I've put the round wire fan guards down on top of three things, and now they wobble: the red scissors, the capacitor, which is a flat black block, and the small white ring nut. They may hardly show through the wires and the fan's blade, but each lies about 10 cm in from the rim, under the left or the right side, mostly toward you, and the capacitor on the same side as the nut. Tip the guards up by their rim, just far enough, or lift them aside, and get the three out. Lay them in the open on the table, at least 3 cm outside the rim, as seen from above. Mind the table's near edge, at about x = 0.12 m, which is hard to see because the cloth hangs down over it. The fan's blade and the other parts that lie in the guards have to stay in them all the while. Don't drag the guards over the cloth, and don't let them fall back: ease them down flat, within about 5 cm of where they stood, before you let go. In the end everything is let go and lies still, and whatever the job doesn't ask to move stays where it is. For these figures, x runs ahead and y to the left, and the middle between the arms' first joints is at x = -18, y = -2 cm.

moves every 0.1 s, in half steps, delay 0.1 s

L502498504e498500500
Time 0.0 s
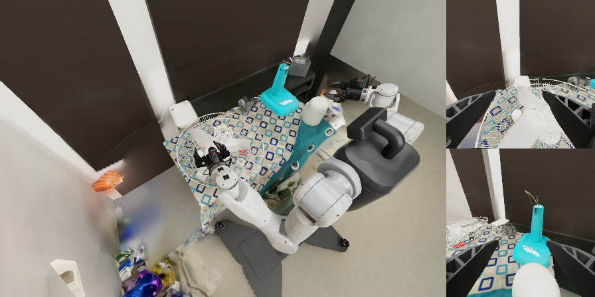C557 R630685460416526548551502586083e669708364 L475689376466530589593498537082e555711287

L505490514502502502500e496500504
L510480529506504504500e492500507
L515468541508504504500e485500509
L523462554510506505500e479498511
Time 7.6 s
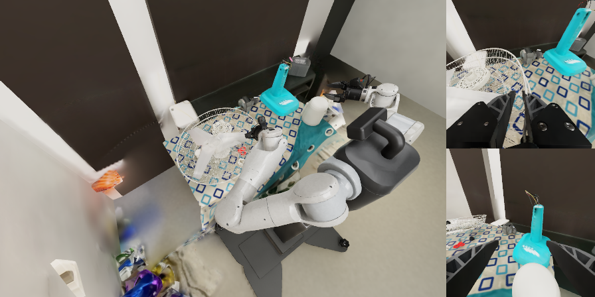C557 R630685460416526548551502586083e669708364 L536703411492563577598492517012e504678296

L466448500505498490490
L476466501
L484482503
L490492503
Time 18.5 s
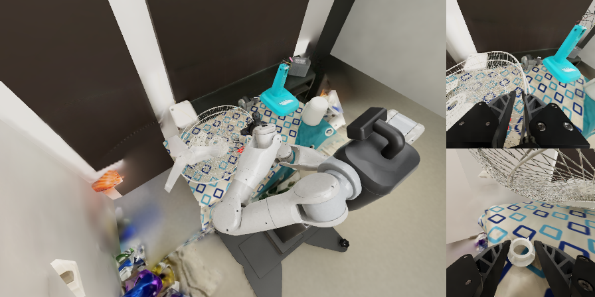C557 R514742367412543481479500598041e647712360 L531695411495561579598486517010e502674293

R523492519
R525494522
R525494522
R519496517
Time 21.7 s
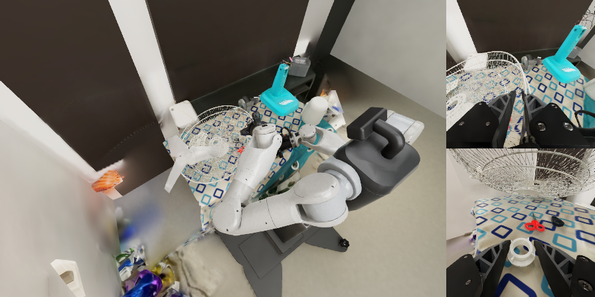C557 R547739398410543488487500599041e673706366 L531695411495561579598486517010e502674293

R525500522500504500490
R525500522
R525502520
R521502519
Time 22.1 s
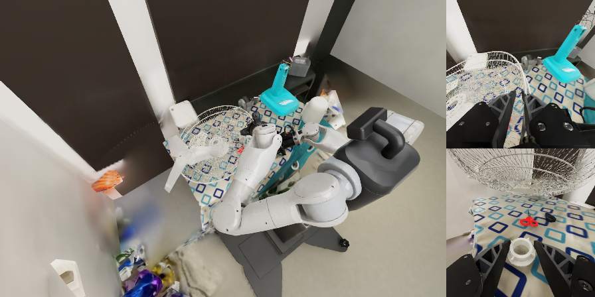C557 R551739402410543489488500599041e675705367 L531695411495561579598486517010e502674293

R521502519
R523502519500502498490
R525502522
R525502520500502500490
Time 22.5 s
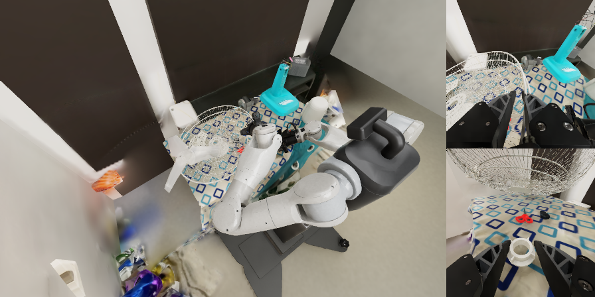C557 R555739406410543490489500599041e678704368 L531695411495561579598486517010e502674293

R525502522
R525504522500504498490
R521502519
R519502515
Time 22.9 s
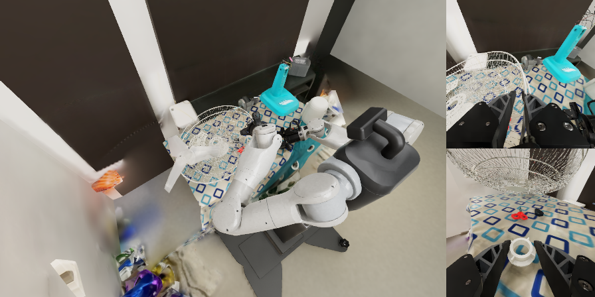C557 R560739410410543491491500600041e680703368 L531695411495561579598486517010e502674293

R515508513
R513514511
R511514509
R511514509
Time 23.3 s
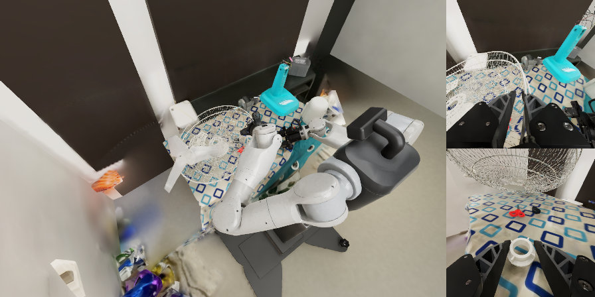C557 R562740412410543492491500600041e681702368 L531695411495561579598486517010e502674293

R511512509
R510512507
R508510506
R508510504
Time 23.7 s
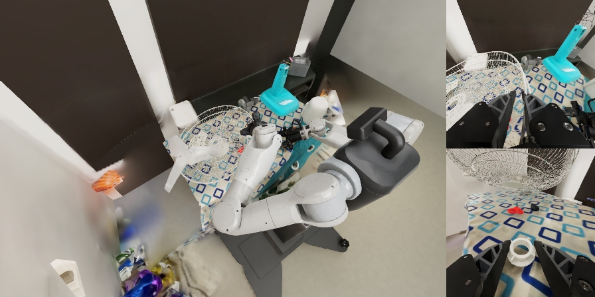C557 R563742413410543492491500600041e681702368 L531695411495561579598486517010e502674293

R508508506
R508508506
R506504504
R504504504
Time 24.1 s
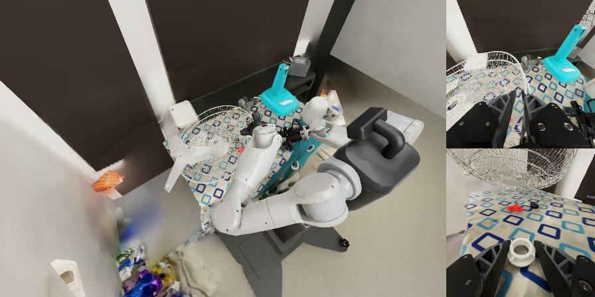C557 R564744414410543492491500600041e681702369 L531695411495561579598486517010e502674293

R504508504
R504510502
R502508502
R502508500
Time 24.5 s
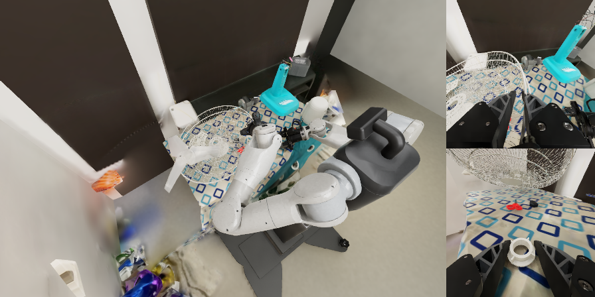C557 R565745414410543492491500600041e681702369 L531695411495561579598486517010e502674293

R502508500
R500510500
R500508500
R500504502
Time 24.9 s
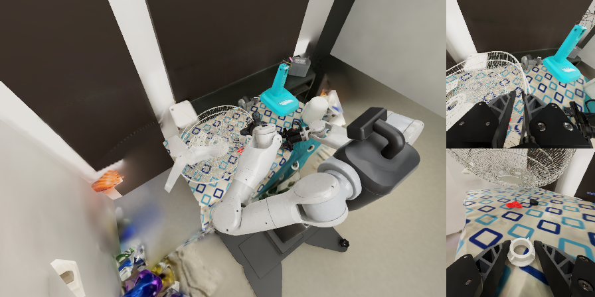C557 R565746414410543492491500600041e681702369 L531695411495561579598486517010e502674293

hold
hold
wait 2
R500500500500500500540
R500500500500500500540
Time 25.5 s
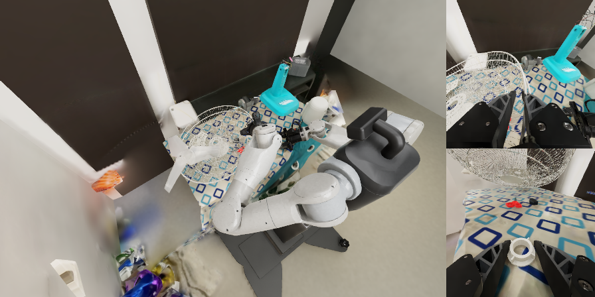C557 R565747415410543492491500600041e681702369 L531695411495561579598486517010e502674293

R500500500500500500536
R500498500500500500516
R506488500
R514478501
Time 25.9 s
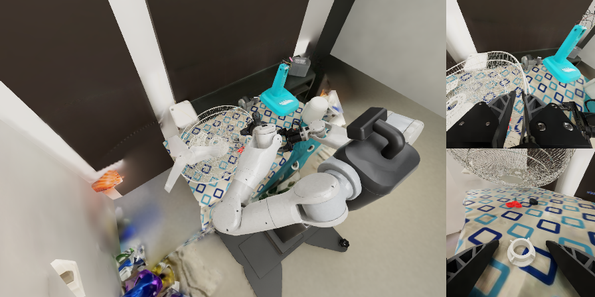C557 R565746414410543492491500600082e681702369 L531695411495561579598486517010e502674293

R520476503
R520478501
R504480498
R490480495
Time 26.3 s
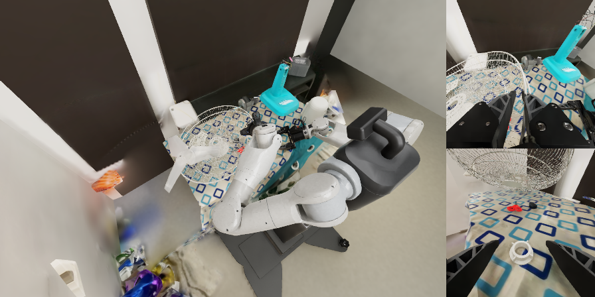C557 R568742415410543492491500600082e684700368 L531695411495561579598486517010e502674293

R482478493
R480480493500502500500
R476490493
R472498492
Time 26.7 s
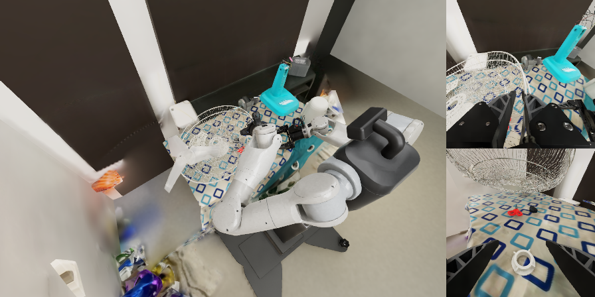C557 R565738413410543493492500600082e683701368 L531695411495561579598486517010e502674293

R472502492
R472504492
R472504492
R474502494500502498500
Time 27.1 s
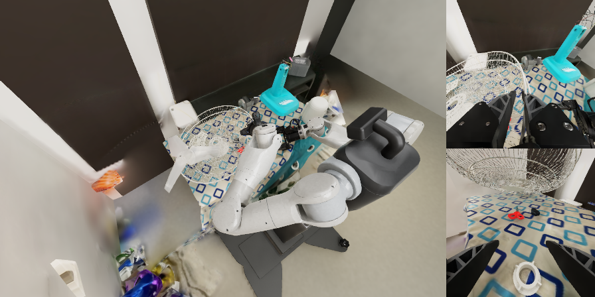C557 R559738412410543493492500600082e679703369 L531695411495561579598486517010e502674293

R474502494
R472502492
R472504492
R472504494
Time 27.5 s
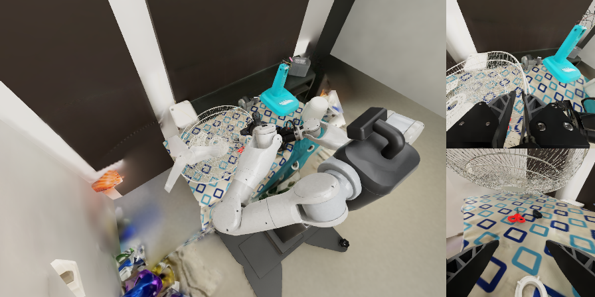C557 R553739410410544493493500600082e675705369 L531695411495561579598486517010e502674293

R472504494
R474504494
R474504492500502500500
R474502494
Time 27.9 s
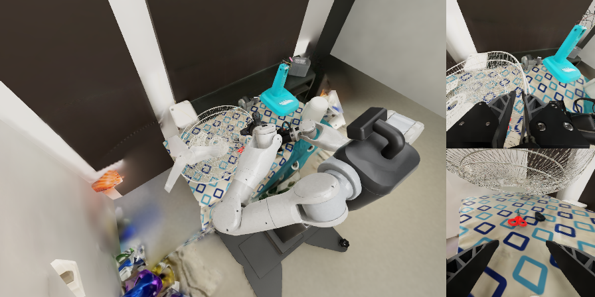C557 R548740409410544494493500600082e671707370 L531695411495561579598486517010e502674293

R476504493
R478504497
R480504495
R482502497500502498500
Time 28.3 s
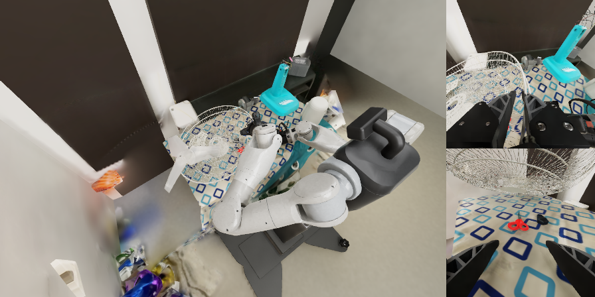C557 R543740408410544494493500600082e667708370 L531695411495561579598486517010e502674293

R484502497
R486502495
R492502498
R492502498
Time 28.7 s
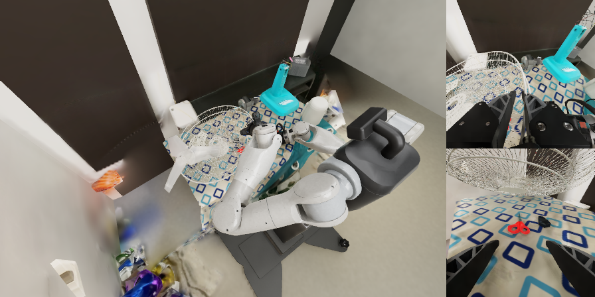C557 R540740407411544495494500600082e665709370 L531695411495561579598486517010e502674293

R490502499
R490504497
R492504500
R492502500
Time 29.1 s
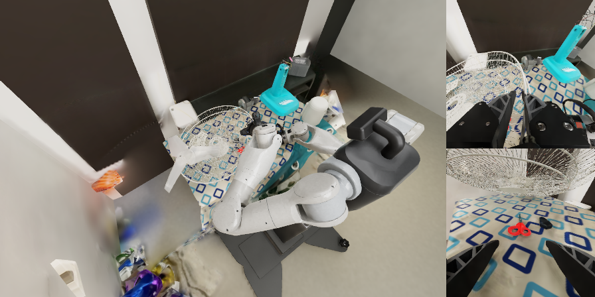C557 R538741406411544495494500600082e663709370 L531695411495561579598486517010e502674293

R492502500
R492502498
R492502498
R492502500
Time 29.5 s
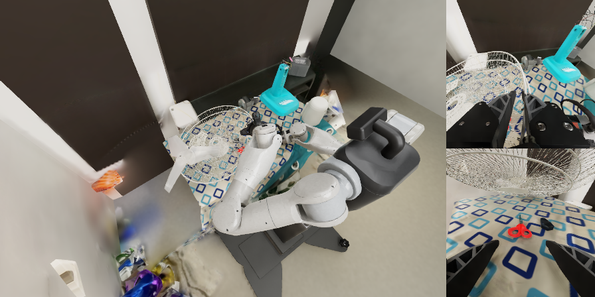C557 R536741406411544495494500600082e662710370 L531695411495561579598486517010e502674293

R494502500
R494502500
R492502498
R492502498
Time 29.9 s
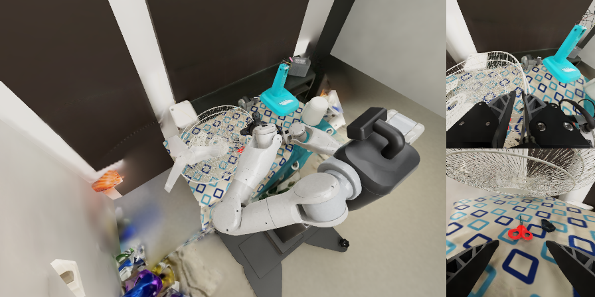C557 R535741406411544495494500600082e661710370 L531695411495561579598486517010e502674293

R494502500
hold
hold
hold
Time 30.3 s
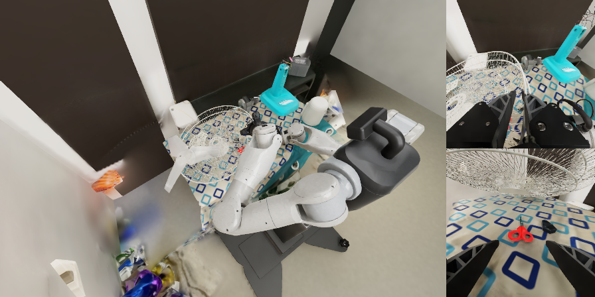C557 R534741405411544495494500600082e659710370 L531695411495561579598486517010e502674293

hold
R488506499498502500500
R478508499
R476508497
R478508499
R486504499
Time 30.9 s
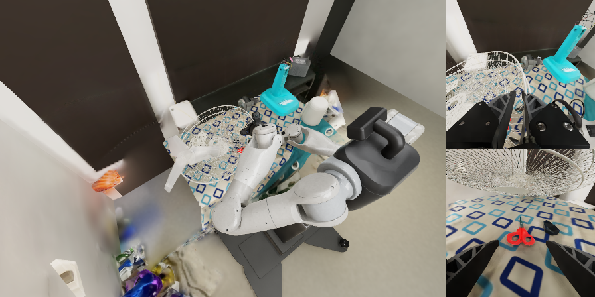C557 R530743405411545495495501600082e656711370 L531695411495561579598486517010e502674293

R486502501
R486504501
R484506499
R486506499
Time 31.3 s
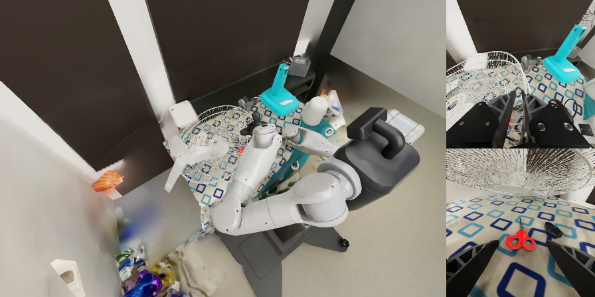C557 R527744405411545495495501600082e654711370 L531695411495561579598486517010e502674293

R486504499
R488502499
R490502499
R492504500
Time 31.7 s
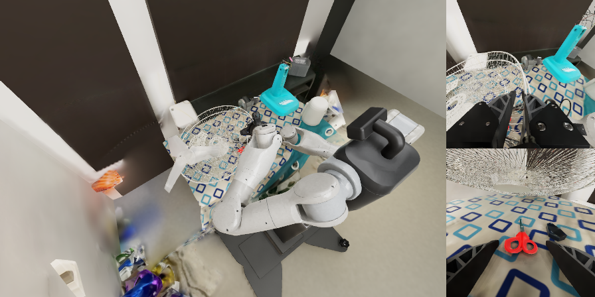C557 R525745405411545495495501600082e651711371 L531695411495561579598486517010e502674293

R492502500
R492502501
R492504501
R494504500
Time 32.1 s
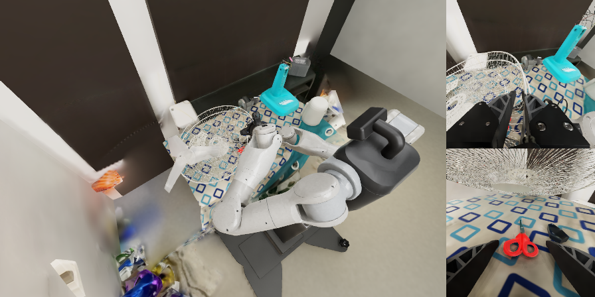C557 R523746405411545495495501600082e650711371 L531695411495561579598486517010e502674293

R494504500
R492504500
R492504500
R492504500
